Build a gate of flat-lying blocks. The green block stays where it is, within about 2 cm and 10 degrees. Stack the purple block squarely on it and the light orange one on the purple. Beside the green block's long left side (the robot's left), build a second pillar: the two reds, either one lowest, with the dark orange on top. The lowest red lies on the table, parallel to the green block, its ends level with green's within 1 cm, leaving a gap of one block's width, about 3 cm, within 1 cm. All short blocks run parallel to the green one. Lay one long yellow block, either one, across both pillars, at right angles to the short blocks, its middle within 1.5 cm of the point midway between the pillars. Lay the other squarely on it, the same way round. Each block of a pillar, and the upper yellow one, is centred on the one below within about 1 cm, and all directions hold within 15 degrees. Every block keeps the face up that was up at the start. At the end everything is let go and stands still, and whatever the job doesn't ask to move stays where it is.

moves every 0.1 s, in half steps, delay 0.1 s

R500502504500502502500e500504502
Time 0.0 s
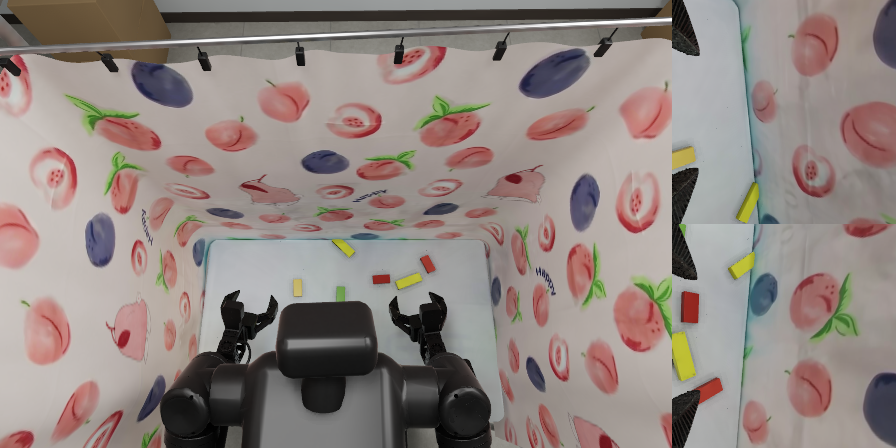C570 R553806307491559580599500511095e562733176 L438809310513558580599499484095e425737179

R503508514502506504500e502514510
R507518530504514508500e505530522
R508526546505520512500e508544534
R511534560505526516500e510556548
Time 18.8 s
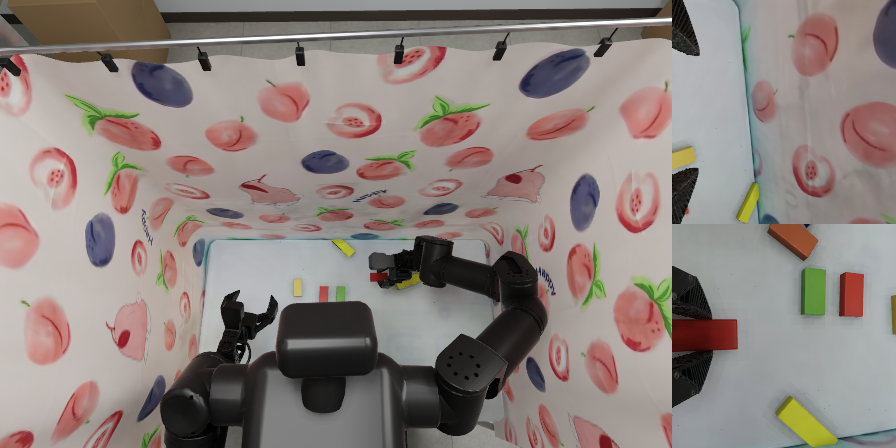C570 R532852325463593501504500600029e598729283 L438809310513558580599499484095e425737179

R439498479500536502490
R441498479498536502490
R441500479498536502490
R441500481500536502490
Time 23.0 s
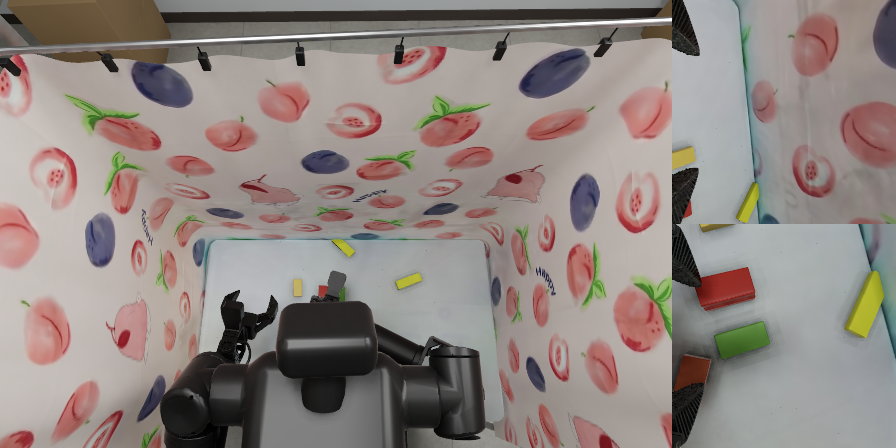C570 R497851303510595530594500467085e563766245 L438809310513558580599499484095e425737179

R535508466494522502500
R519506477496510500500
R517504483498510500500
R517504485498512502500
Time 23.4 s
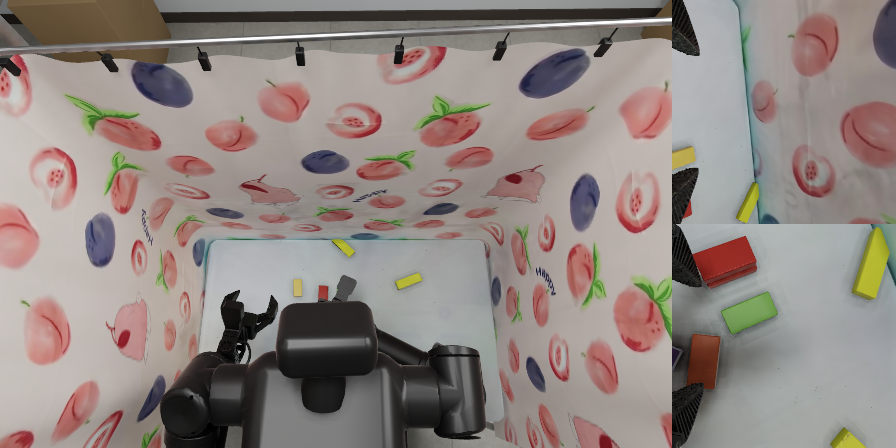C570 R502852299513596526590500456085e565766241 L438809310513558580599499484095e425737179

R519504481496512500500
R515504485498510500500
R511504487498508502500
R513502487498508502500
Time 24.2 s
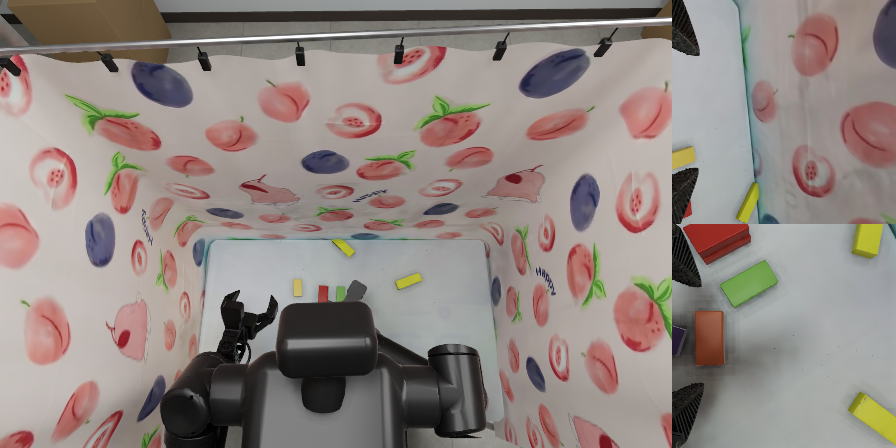C570 R507854294514597522584500446085e567766237 L438809310513558580599499484095e425737179

hold
hold
R504524500
R504548500
R502548498
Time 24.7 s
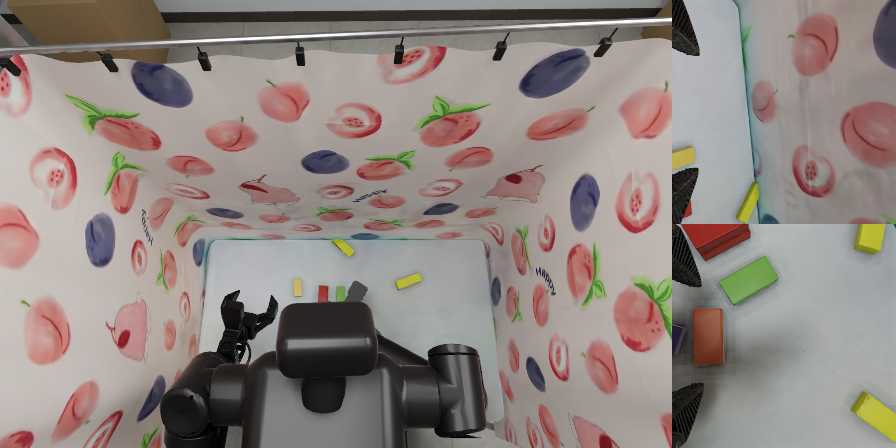C570 R507857294514597522584500445085e567766236 L438809310513558580599499484095e425737179

R500534502
R498520504
R498512504
R496506504502500502464
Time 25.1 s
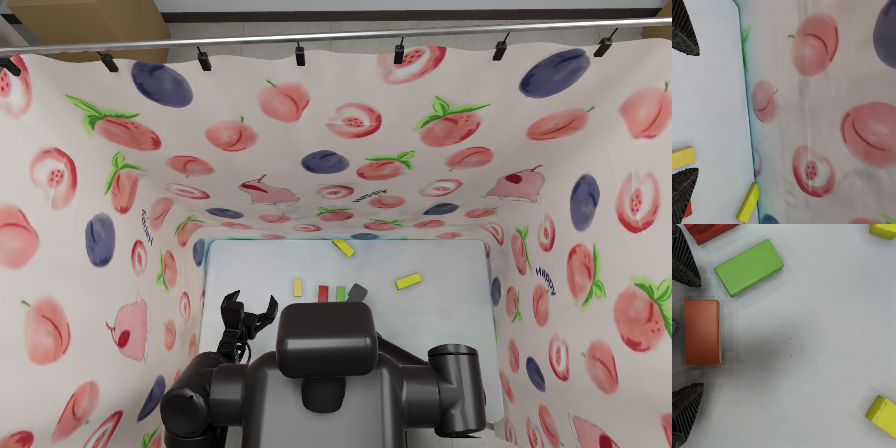C570 R508863294515597521584499445085e564766237 L438809310513558580599499484095e425737179

R498504504502500502464
R500502500500500500469
R500502498500500500486
R500486500500500500460
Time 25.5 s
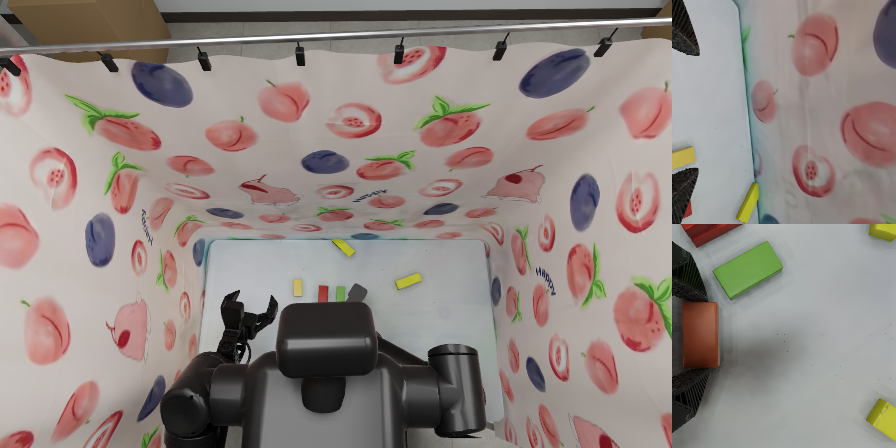C570 R508864294514597522583500445060e564766237 L438809310513558580599499484095e425737179

R500472500500500500460
R492454504500500500460e517496511
R486444509e513498513
R487462515
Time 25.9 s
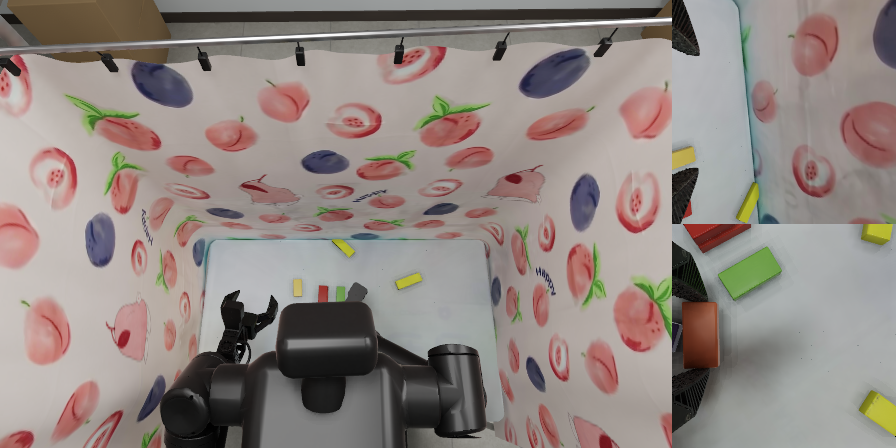C570 R507857294515597521583499444060e566766237 L438809310513558580599499484095e425737179

R494486508
hold
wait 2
R490498508500482500490
R483496515500466500490
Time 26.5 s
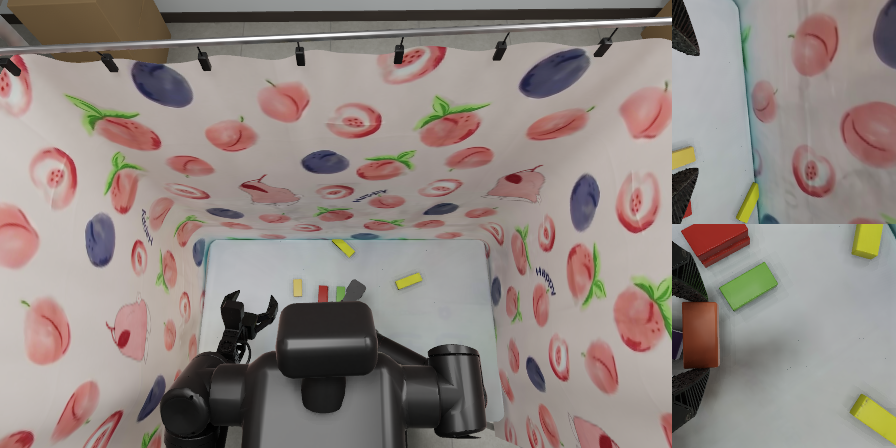C570 R506854295514597522585500447060e567766239 L438809310513558580599499484095e425737179

R481494525502462500490
R483492525502462500490
R481492525502462502490
R481492525502462502490
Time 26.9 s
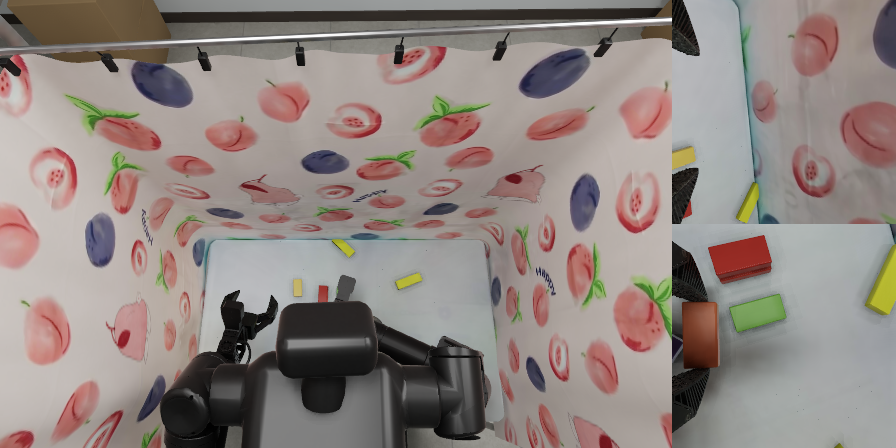C570 R502853298508597524596500472060e570764246 L438809310513558580599499484095e425737179

R481494525502462500490
R481494525502462500490
R483494525502462500490
R483494525502462500490
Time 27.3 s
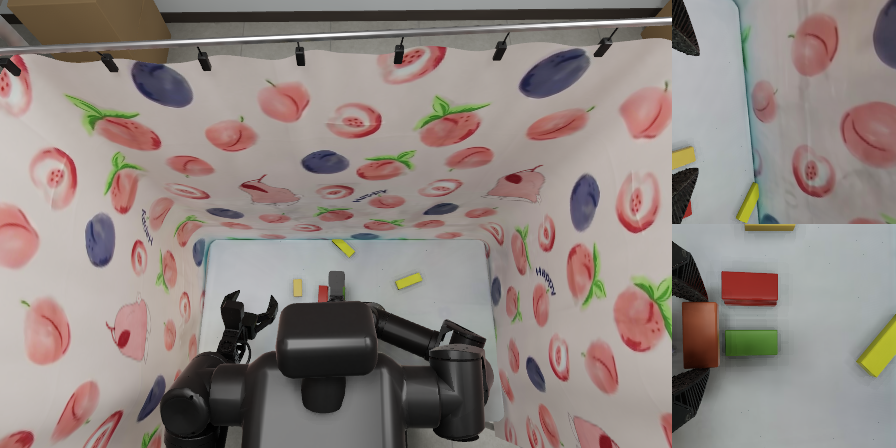C570 R497852301500597525600500501060e572762255 L438809310513558580599499484095e425737179

R483494525502462500490
R483494525502462500490
R483494525502462500490
R481494525500462500490
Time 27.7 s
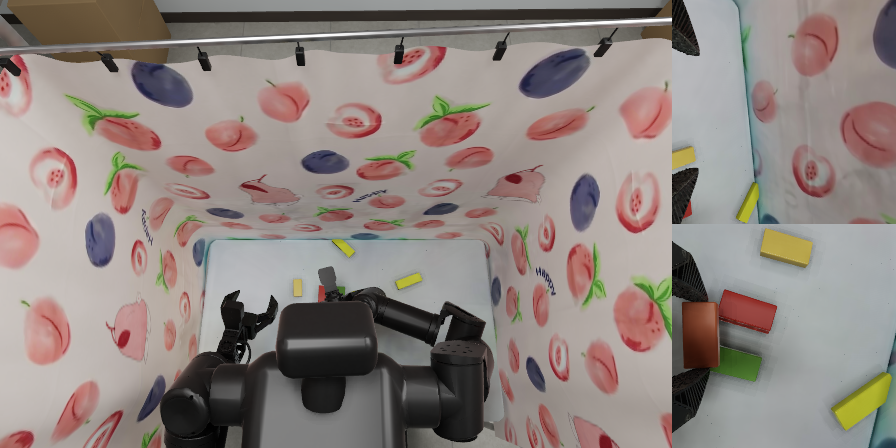C570 R493852304492597525596500529060e573759264 L438809310513558580599499484095e425737179

R479494525502462500490
R479492527502462500490
R479496523502462500490
R479496527504462500490
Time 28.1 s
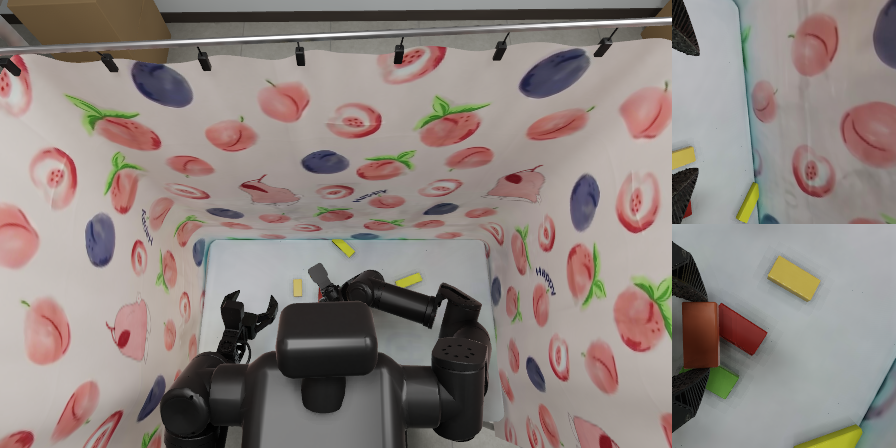C570 R489851307485597521584501555060e570755274 L438809310513558580599499484095e425737179

R481498523502462498490
R481500523502462498490
R487500519502462500490
R493500512502462500490
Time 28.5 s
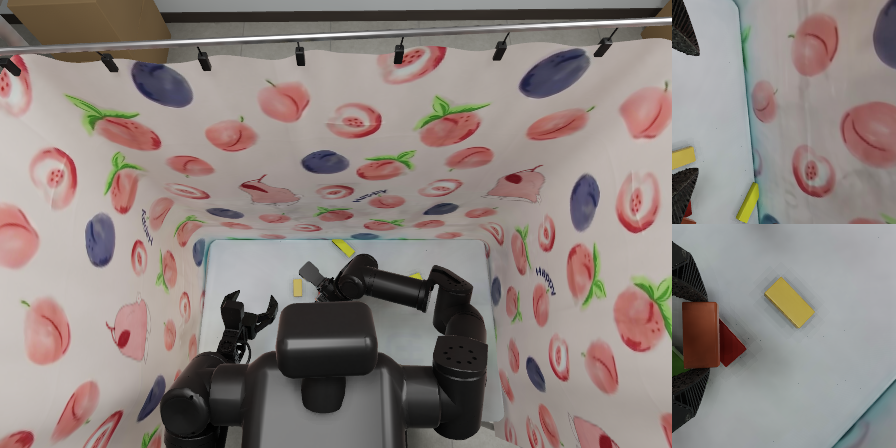C570 R485852310480597516565501576060e566750283 L438809310513558580599499484095e425737179

R499500512502462500490
R496500510502460500490
R498500510502460498490
R496500508502462498490
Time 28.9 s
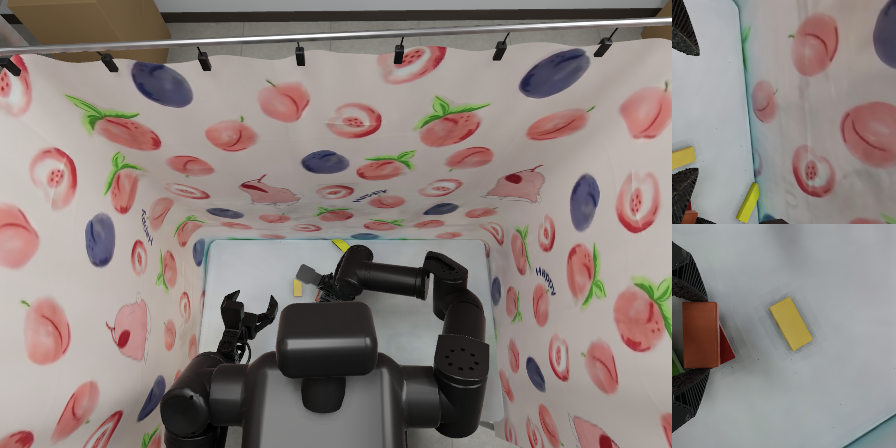C570 R484852311476596510541501591060e565745291 L438809310513558580599499484095e425737179

R498502508502462500490
R498504508502460500490
R502508508502470498490
R500510508502480498490
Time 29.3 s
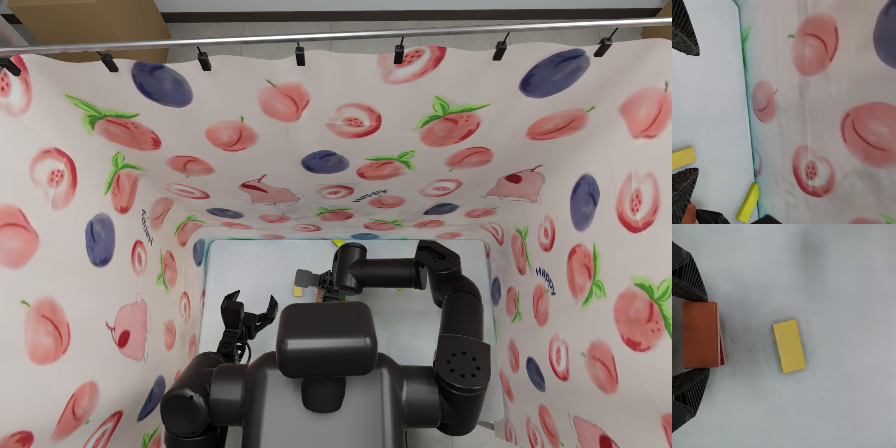C570 R484853312474596504515500599060e562739296 L438809310513558580599499484095e425737179

R500514502500482500490
R500510502500488500490e496504498
R502506504500496498520e500508494
R498506496498500500520
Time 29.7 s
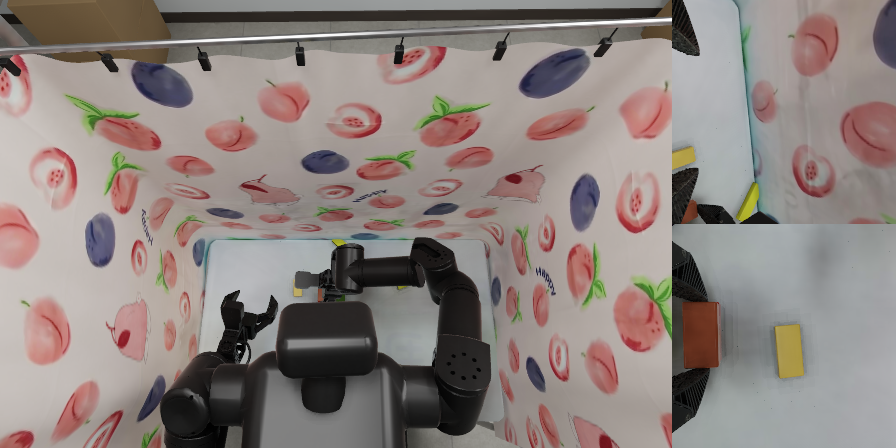C570 R484855313474597502504499600061e560738298 L438809310513558580599499484095e425737179

R500504494500500500517
R500502496500500500508
hold
hold
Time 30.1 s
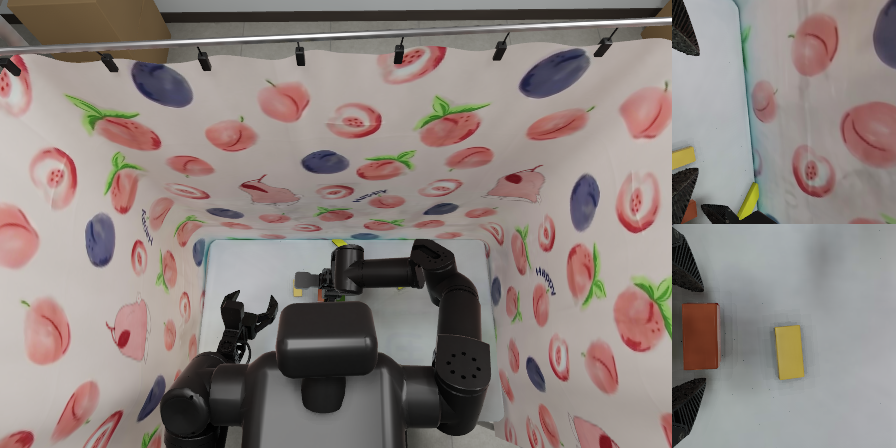C570 R484856312474597502504499600079e561739297 L438809310513558580599499484095e425737179

hold
R500480496498502500500
R500460496500504502500
R507460482502516504506
R520474459500528504506
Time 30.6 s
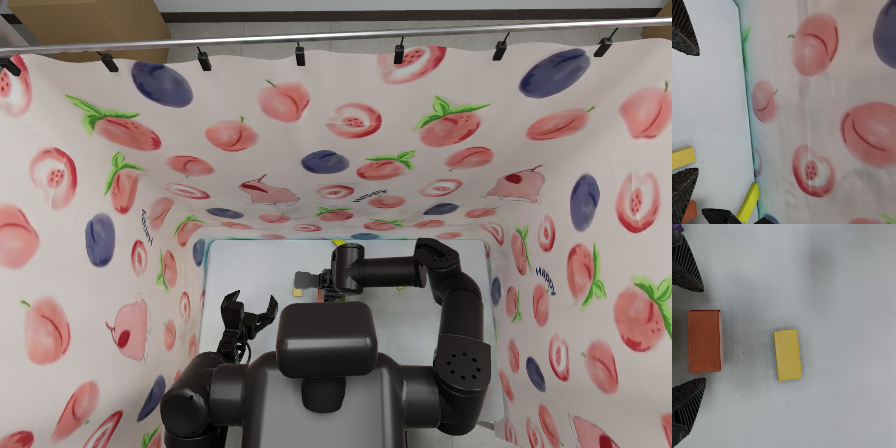C570 R484851311474596503508499600079e564739296 L438809310513558580599499484095e425737179

R527496435498532506505
R529506431498532506500
R531514427498532504500
R527514431498532504500
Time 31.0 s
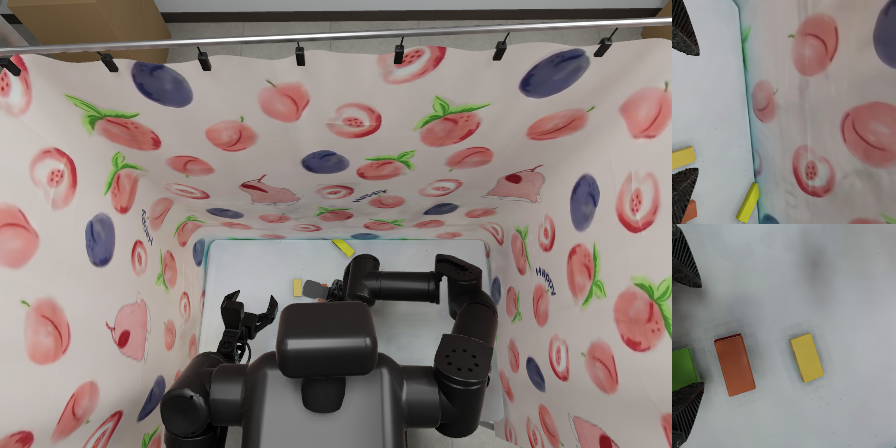C570 R489850301472595511530498595085e574744287 L438809310513558580599499484095e425737179

R516510449496520504500
R514508457498516502500
R512506465502518502500
R514510455498516502500
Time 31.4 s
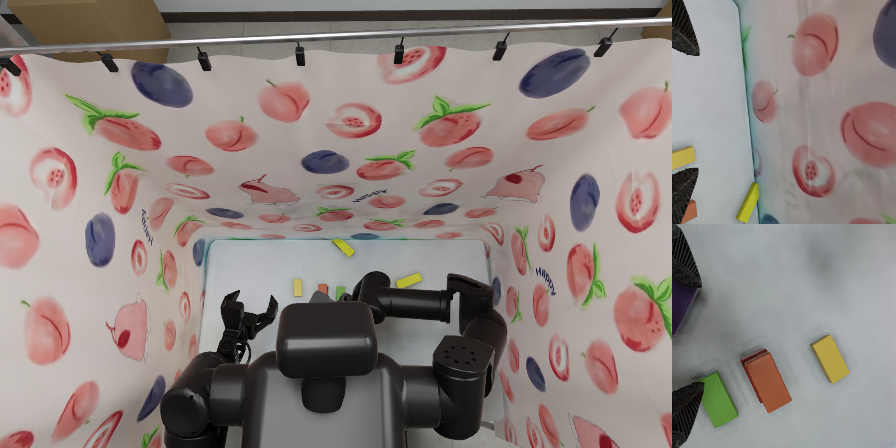C570 R493851293472595516545499589085e581749278 L438809310513558580599499484095e425737179

R513506467498512502500
R509504476500520504500
R507502480500526504500
R507504476498518502500
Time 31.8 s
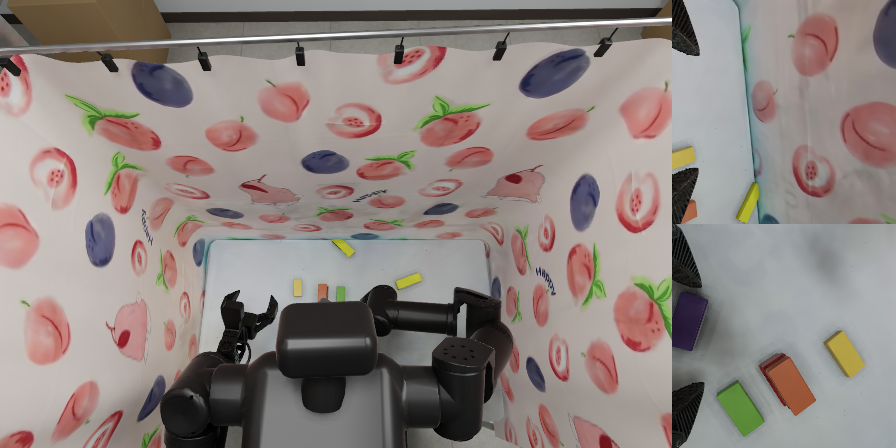C570 R495852288472594520557499582085e584751270 L438809310513558580599499484095e425737179

R505504484500520502500
R505502486502526504500
R505502482500518502500
R505504482500520502500
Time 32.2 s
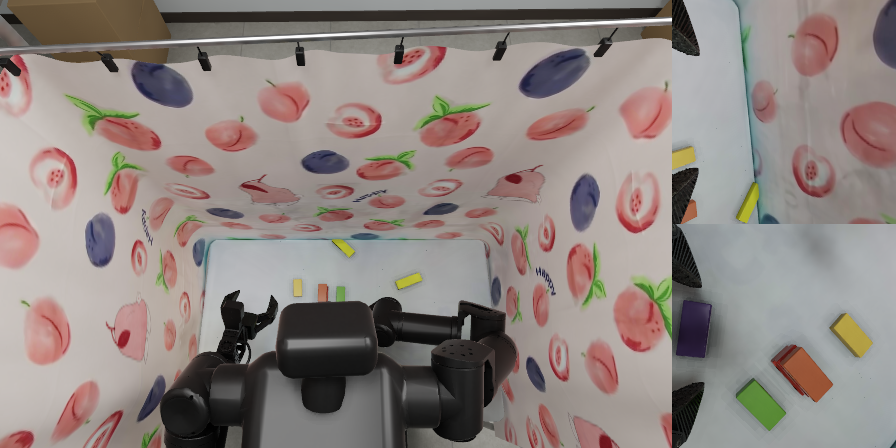C570 R497853285474593525569500573085e586753263 L438809310513558580599499484095e425737179

R503502488502528504500
R505504482500518502500
R501502486
hold
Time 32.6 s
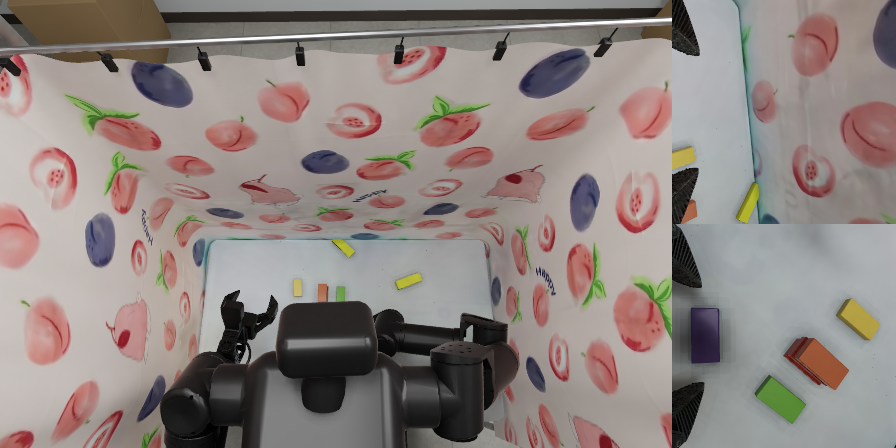C570 R497854283476593529578500563085e587755258 L438809310513558580599499484095e425737179

hold
hold
R500522502
R500546502
R502548496
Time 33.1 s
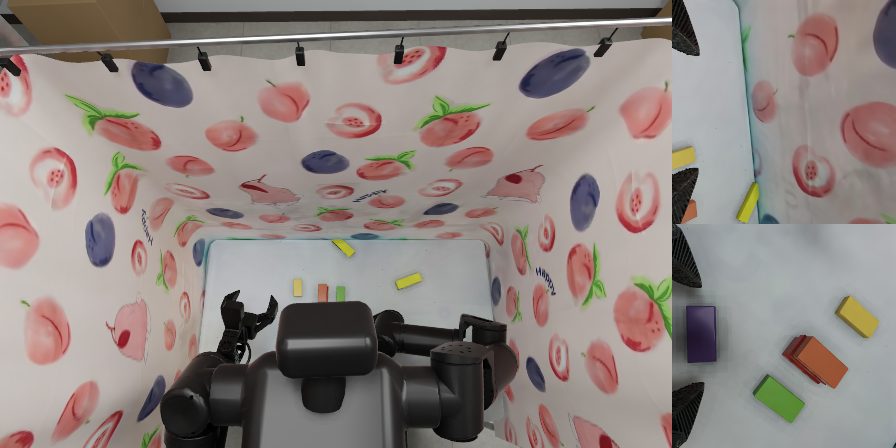C570 R497856284476592530578500562085e586755258 L438809310513558580599499484095e425737179

R498538494
R498524496
R498514496
R498508498498500500465
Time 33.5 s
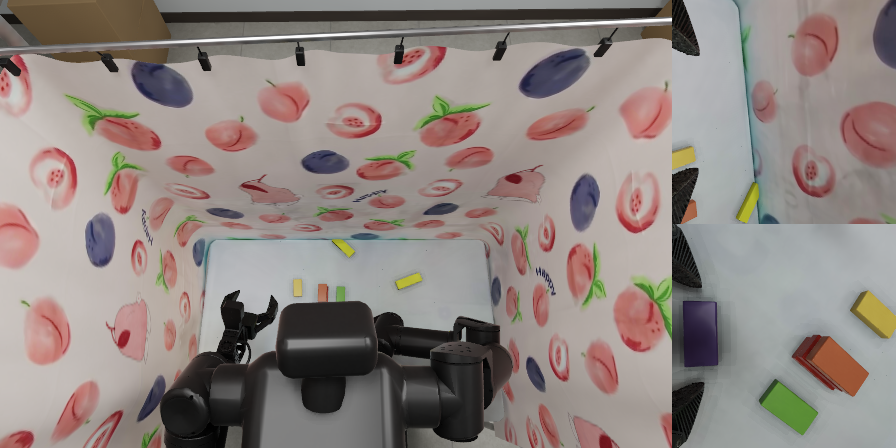C570 R498863283477593530578500562085e584757257 L438809310513558580599499484095e425737179

R498506496500500500465
R500502498500500500470
R500502496498500500487
R500486496498500500460
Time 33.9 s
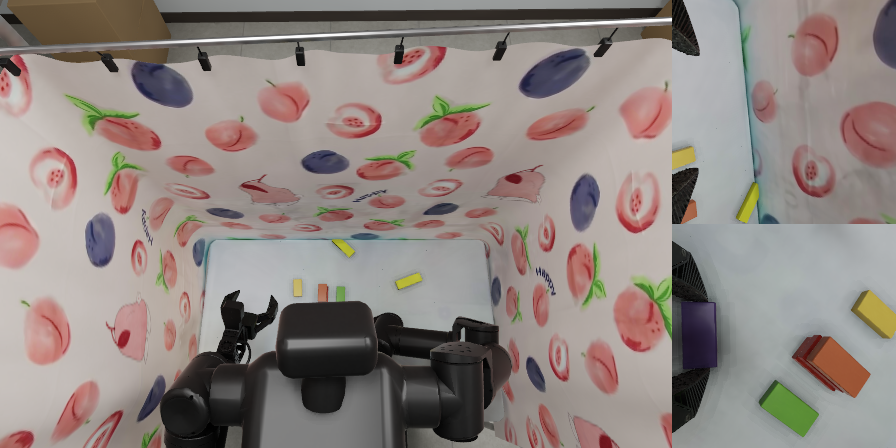C570 R497864283476592530578500562061e584757257 L438809310513558580599499484095e425737179

R500472498500500500460
R501452512502500500460
R503442520
R499462522
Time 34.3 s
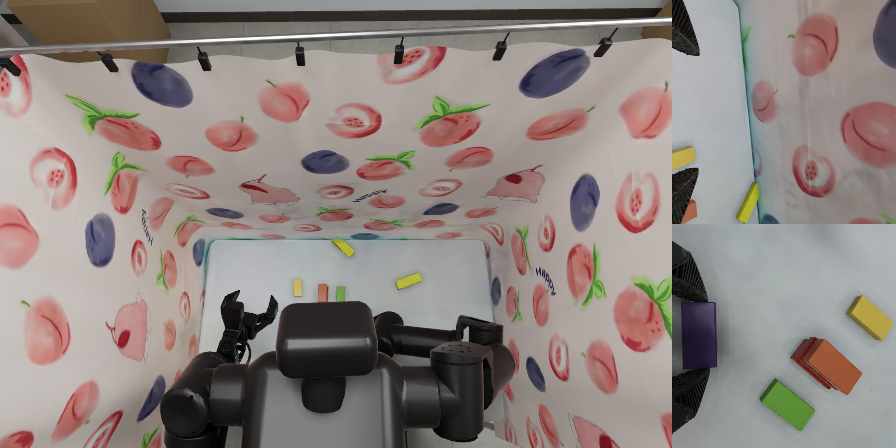C570 R497857283477593529578500562061e585756257 L438809310513558580599499484095e425737179

R501486514
hold
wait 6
R501500522500486500490
R502498546500470500490
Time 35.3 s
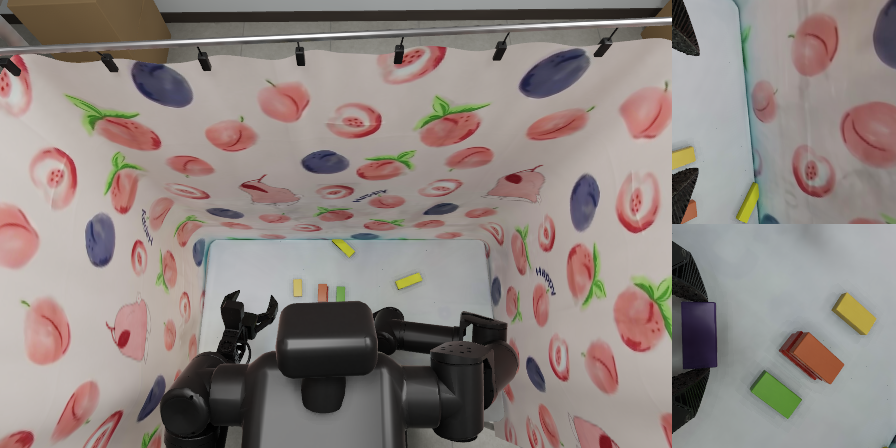C570 R497854285476593528577500564061e587754260 L438809310513558580599499484095e425737179

R505494570502466500490
R507492572504466500490
R507494570504466498490
R507496566502466498490
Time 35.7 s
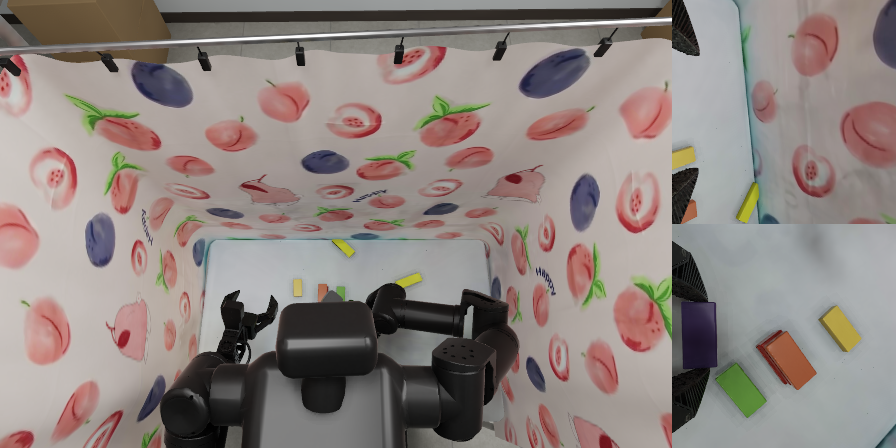C570 R498853295469593521559501581061e587749271 L438809310513558580599499484095e425737179

R503496568504466500490
R505498562504470500490
R504498542502482498490
R502502534502480500490
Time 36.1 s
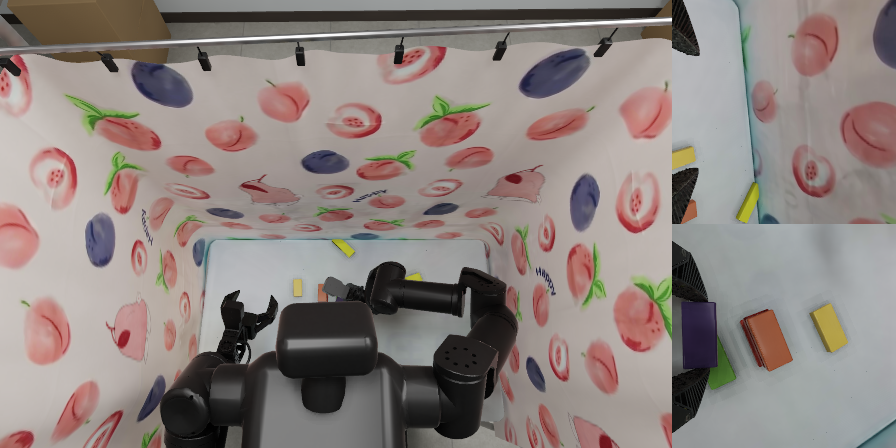C570 R499853306465593514540501592061e585743281 L438809310513558580599499484095e425737179

R499508526500474500490
R505506528502480498490
R499504520502476500490
R499508512500468500490
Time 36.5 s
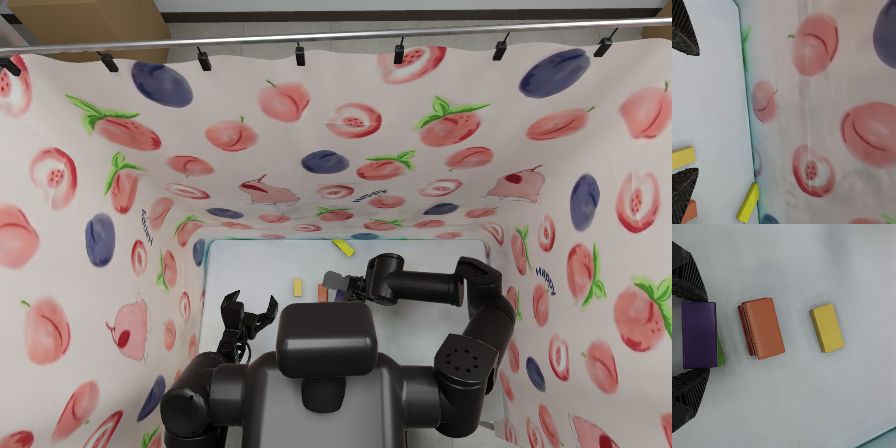C570 R499854310463593509524500597061e583740286 L438809310513558580599499484095e425737179

R502512510502476500490
R500514508502484500490
R502518498500486498490
R500514502500488500490
